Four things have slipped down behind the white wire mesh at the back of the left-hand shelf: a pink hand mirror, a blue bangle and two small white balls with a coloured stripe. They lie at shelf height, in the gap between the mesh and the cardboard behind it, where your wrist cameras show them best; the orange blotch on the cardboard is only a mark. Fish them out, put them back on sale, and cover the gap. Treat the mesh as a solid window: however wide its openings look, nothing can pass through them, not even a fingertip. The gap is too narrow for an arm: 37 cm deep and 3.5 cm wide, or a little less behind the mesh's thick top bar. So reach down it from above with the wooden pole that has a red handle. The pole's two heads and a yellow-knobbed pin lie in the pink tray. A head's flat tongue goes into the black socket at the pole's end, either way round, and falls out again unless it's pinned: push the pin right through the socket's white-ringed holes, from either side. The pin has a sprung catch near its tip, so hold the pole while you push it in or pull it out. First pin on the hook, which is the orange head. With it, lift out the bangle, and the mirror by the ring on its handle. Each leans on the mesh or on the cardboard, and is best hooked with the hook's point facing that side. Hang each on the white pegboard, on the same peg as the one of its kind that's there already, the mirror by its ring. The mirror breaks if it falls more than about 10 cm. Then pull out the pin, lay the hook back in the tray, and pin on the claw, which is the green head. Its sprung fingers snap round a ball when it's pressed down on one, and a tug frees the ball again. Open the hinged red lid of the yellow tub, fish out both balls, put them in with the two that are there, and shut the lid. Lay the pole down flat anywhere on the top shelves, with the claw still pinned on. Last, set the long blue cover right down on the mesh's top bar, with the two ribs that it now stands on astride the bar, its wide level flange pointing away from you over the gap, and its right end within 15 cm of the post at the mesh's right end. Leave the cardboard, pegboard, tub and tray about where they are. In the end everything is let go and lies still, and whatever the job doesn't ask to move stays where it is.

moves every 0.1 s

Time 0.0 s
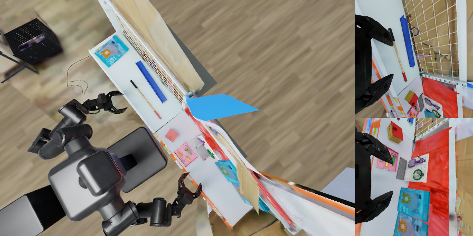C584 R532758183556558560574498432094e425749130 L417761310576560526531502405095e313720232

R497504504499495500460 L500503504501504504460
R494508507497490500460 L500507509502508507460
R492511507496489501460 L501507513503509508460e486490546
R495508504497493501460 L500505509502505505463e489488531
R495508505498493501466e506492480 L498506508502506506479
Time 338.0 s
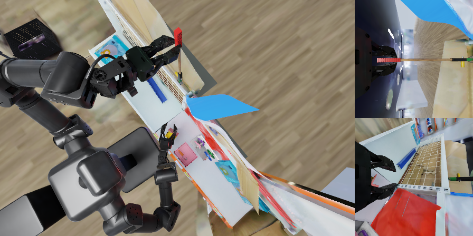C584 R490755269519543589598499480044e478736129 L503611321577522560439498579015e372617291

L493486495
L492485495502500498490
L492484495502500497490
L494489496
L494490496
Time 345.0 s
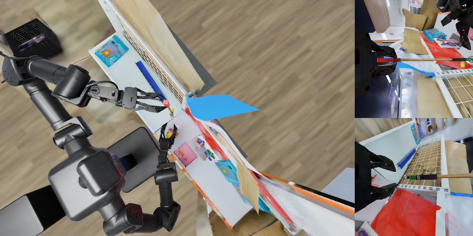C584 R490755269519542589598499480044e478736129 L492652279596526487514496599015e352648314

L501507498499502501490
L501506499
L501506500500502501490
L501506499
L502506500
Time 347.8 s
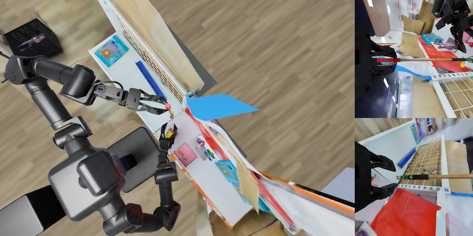C584 R490756269519543589598499480044e478736130 L493658277594528480521498598015e352650315

R502503509
R501502506
R501502505
R501502506
R501502507
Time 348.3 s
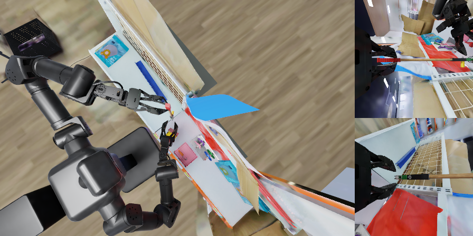C584 R491757273519542589598500480044e478737133 L493658277594528480521498598015e352650315

R501503506
R501502505
R501502505
R501502505
R501502504
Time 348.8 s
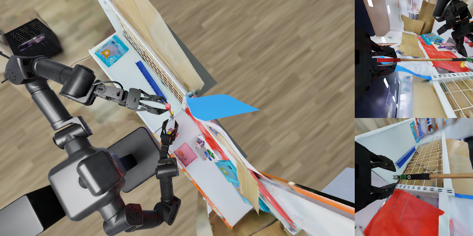C584 R492758275519543589598499480044e479738136 L493658277594528480521498598015e352650315

R501502504
R500502505
R500502505
R500501505
R501502504
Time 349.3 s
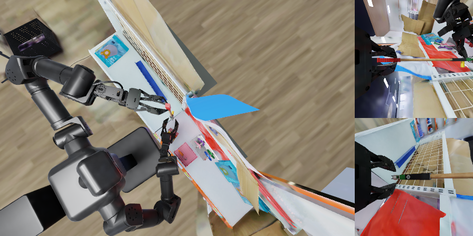C584 R492759277519542589598499480044e479739138 L493658277594528480521498598015e352650315

R501502504
R500502503
R500501503
R500501502
R500500501500500500460
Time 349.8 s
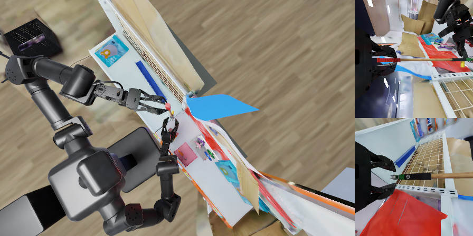C584 R493759279519543589598500480040e479739139 L493658277594528480521498598015e352650315

R500500501500500500460
R500500501500500500465
R500501500500500500480
R500501500500500500480
R500501500499500500480
R500501499
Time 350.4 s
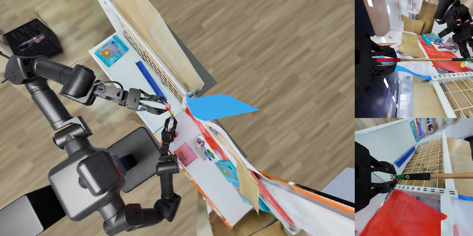C584 R493759279519543588598499480021e479739140 L493658277594528480521498598015e352650315

R500500499
hold
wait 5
L500494500
L500489500
L500484500
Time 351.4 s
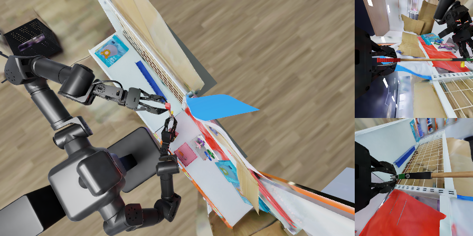C584 R493759279519543589598499480021e479739140 L493657277594529480521498598015e353649315

R500502500 L500481500
R500502500 L500483500
L500489500
L497491503
L494492507
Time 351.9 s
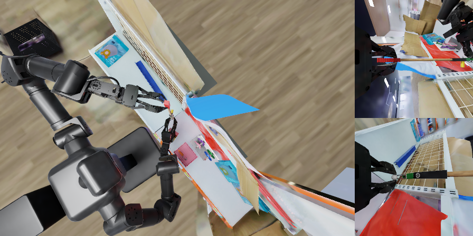C584 R493759279519543588598499480021e479739140 L492650278594528480521498598015e352646314

L493489509
L493489509
L493489508
L493489508
L495492506
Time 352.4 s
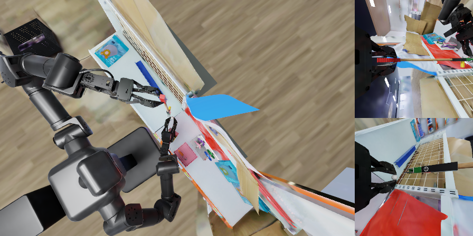C584 R493759279519543588598499480021e479739140 L489645282594528480521498598015e350648313

R498497495499501501490 L498499506499499501490
R496495490497501501490 L499505506498498502490
R496492488496501501490 L499507508497497502490
R498492487496502501490 L499508508497496502490
R498490488497502500490 L500509507497496502490
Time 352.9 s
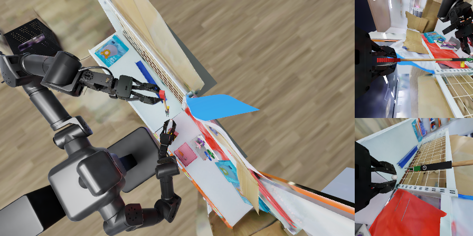C584 R491758274519549585597500478021e479739139 L488646286594529483517502599015e350648314

R497491488497501501490 L500509506497497502490
R496492488496501501490 L500509507497497502490
R498492488496502500490 L499509507497497502490
R496493489497501501490 L499511507496497503490
R497496488497501501490 L499512508496496503490
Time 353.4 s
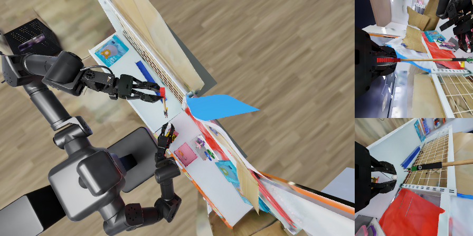C584 R488755268520555581597501476021e479739141 L488650289594531487511508599015e349650314

R497499487496502501490e495504504 L499512510496495503490
R496500486495502501490e496504505 L499512509496496503490
R495499487496502502490 L499512509496496503490
R497498487496501501490 L499513510496496503490
R498499491 L499510506497498502490
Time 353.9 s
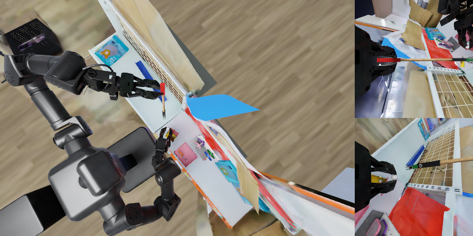C584 R486755260521563575596501473021e478740142 L487655294593535492502515599015e349652315

R499503494498501500490e507493493 L499509505497498502490
R498509492497502501490e507493490 L499510507497497503490
R498513489496501500490 L499512508496496503490
R498512489497501500490 L499512508496496503490
R497512489497501501490 L498512507497497502490
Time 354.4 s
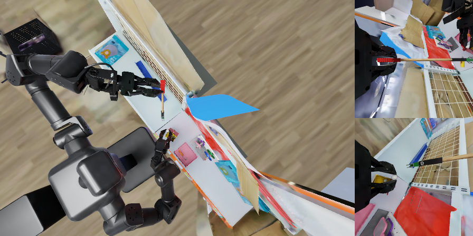C584 R484759256522566572596501471021e479738139 L487659298593538496496521598015e348654315

R497513489496501501490 L498512507497497502490
R496513489496501501490e502496492 L499512508496496503490
R497510492e503495493 L499509505497497502490
R499510492497500500490 L499509506497498502490
R498511492497500501490 L498511506497497502490
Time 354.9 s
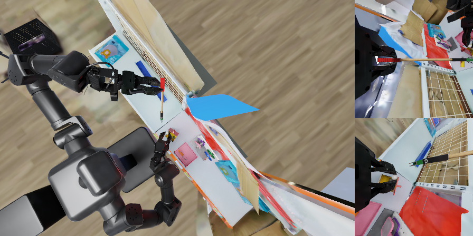C584 R483764252521570568595501470021e479738136 L486662301592540499489526596015e348656316

R497513490497501501490 L498512508497496503490
R497514490497501501490 L498512506496497503490
R497514490497501501490 L498511507497497502490
R497513490497501501490 L498511507497497502490
R497514490497501501490 L498512506496497503490
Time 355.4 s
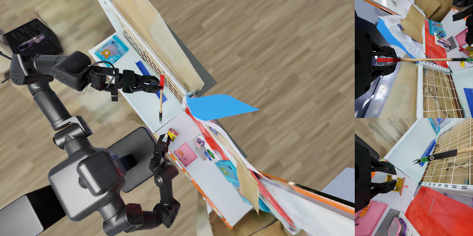C584 R482770248521573565595501468021e477738133 L485666305590543503483530594015e348658317

R497514491497501500490 L498512507496497503490
R501513494497500500490 L498512509496497502490
R506511497 L497514509496496503490
R511511498498501500490 L496515509496496503490
R511511498 L497514508496496503490
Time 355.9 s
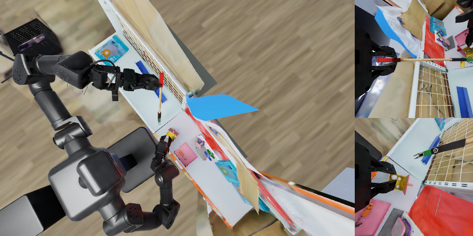C584 R484776246521576562594500467021e477738132 L484672310588547506475535590015e347661317

R510510499498501500490 L497514508496496503490
R510511498 L497514508496496503490
R507507499 L497512505496497502490
R503503498 L497512505497497502490
L496513506496497503490
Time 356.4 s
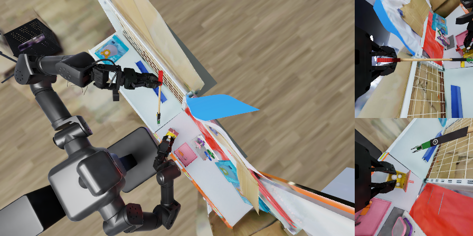C584 R487779246522577560594500466021e477737132 L482677313586551509468540586015e347663318

L496515507496497503490
L496515509496496503490
L496515508496496503490
L496514507496496503490
L497512506496497502490
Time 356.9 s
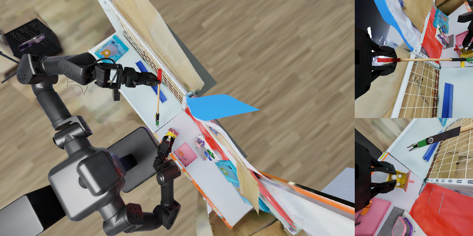C584 R487779246522577560594500466021e477737131 L480682317583555511460543581015e346666318

L496512506496497502490
L495514507496496503490
L496515507496496503490
L496515507496496502490
L495515507496496503490
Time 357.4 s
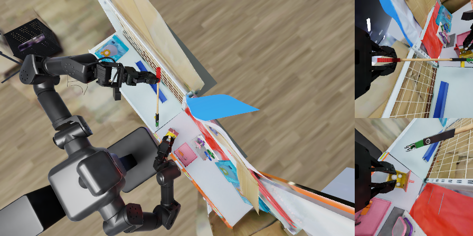C584 R487779246522577560594500466021e477737131 L478688322580559514453547575015e345670319

L495515506496497503490
L496513505496497502490
L495514506496497502490
L495514505496497503490
L495515506496496503490
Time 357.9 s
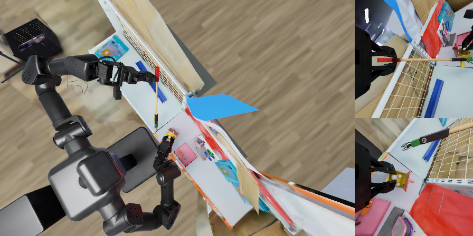C584 R487779246522577560594500466021e477737131 L476694325577562515446549568015e345673319

L495515507496496503490
L494515505496497503490
L494514506496496502490
L495514506496496502490
L495515504496497503490
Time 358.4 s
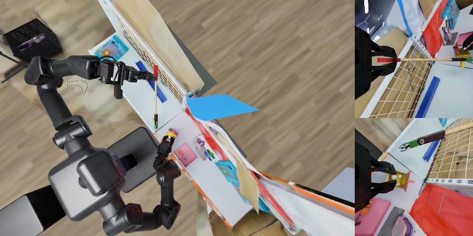C584 R487779246522577560594500466021e477737131 L473699329574566516440551562015e344676319

L494514505496497503490
L494515506496497503490
L494515505496496502490
L494515505496496502490
L494515504496497503490
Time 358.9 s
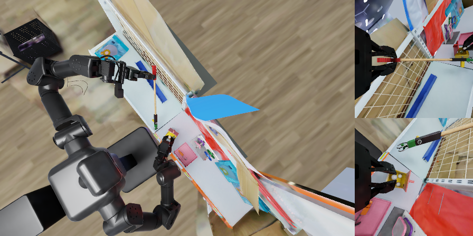C584 R487779246522577560594500466021e477737131 L470706332569570517434553554015e343680318

L494514505496497503490
L494514505496496503490
L493515505496496503490
L493515504496497502490
L494515504496497502490
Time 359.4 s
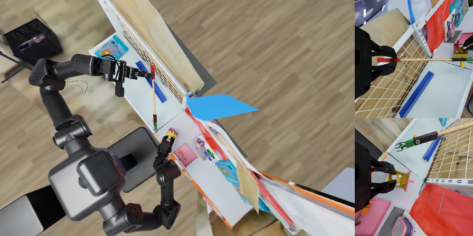C584 R487779246522577560594500466021e477737131 L467712335566574517429553546015e343683318

L494515505496496503490
L493515505496496503490
L493515504496497502490
L493515504496497502490
L493515504496496503490
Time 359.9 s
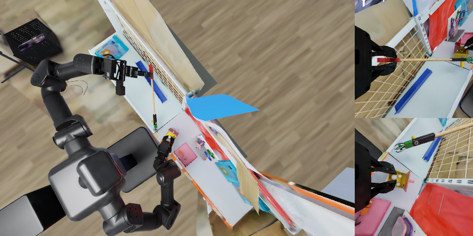C584 R487779246522577560594500466021e477737131 L464718339562577517424553537015e342686318

L493515504496496503490
L493515503496497503490
L492515503495497503490
L492515504496496502490
L493515504496496502490
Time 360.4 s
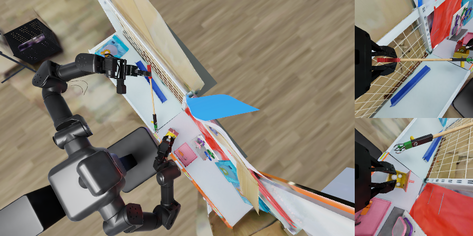C584 R487779246522577560594500466021e477737131 L460724341557580516419552528015e341689317

L493515502496497503490e498501499
L492515503496497503490
L492514504496496503490
L492514503496496502490
L492514503496497502490
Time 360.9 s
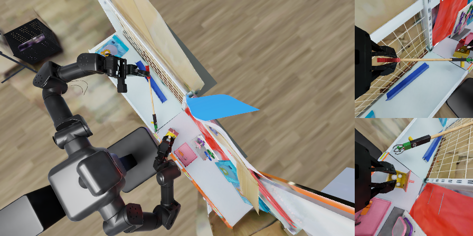C584 R487779246522577560594500466021e477737131 L457730344553583514416550519015e341690316

L492515503496496503490
L492514503496496503490
L492515501496497502490
L492515502496497502490
L492515502496496503490
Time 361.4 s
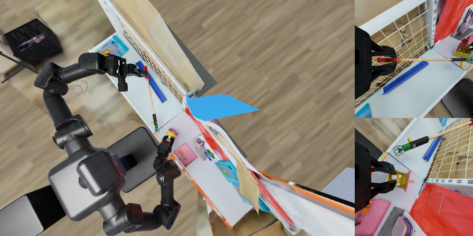C584 R487779246522577560594500466021e477737131 L453736346549586512413548510015e340693315

L491515502496496503490
L491515501496497503490
L492515502496497503490
L492514502496497502490
L491514501496496502490
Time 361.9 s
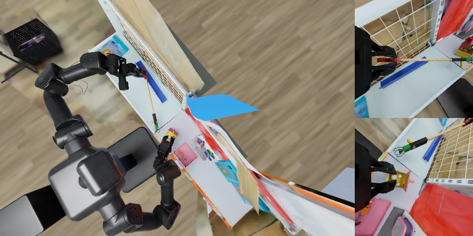C584 R487779246522577560594500466021e477737131 L449742348545589510411545501015e339694315

L491515501496496503490
L492514501496497503490e499497500
L491515501496497503490
L491514502496496502490
L491513501496496502490
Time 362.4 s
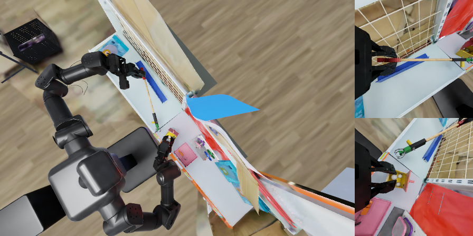C584 R487779246522577560594500466021e477737131 L445748349541591507409541492015e338695314

L492513501496497503490
L492514500496497503490
L491514501496496503490
L490515500496496502490
L490514500496497502490
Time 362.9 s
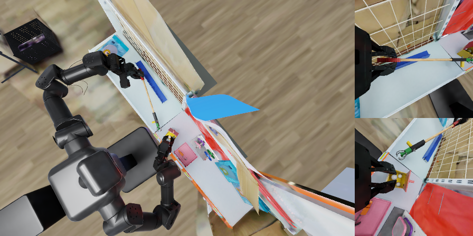C584 R487779246522577560594500466021e477737131 L441754350537593504409538484015e338696314

L490514500496497503490
L491514500496496503490
L492513500496497503490
L492513499496497502490
L491513500496496502490
